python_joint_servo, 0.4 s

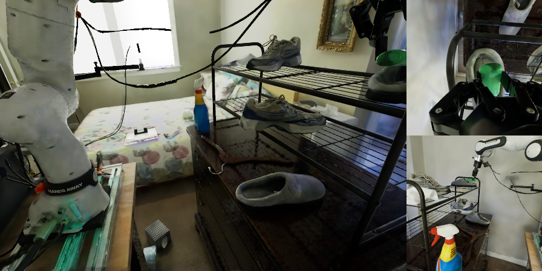R joints -2 20 -26 -75 13 110 -36, 679 -275 401, 27 -6 -96, -13 99 -10, 40. Camera 266 -548 440, 20 88 -43, 97 -25 -6
arm.servo_j([-0.041, 0.356, -0.454, -1.317, 0.218, 1.926, -0.632])
arm.gripper.move(0.040)

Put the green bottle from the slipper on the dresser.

arm.servo_j([-0.041, 0.364, -0.456, -1.301, 0.219, 1.920, -0.631])
arm.gripper.move(0.000)
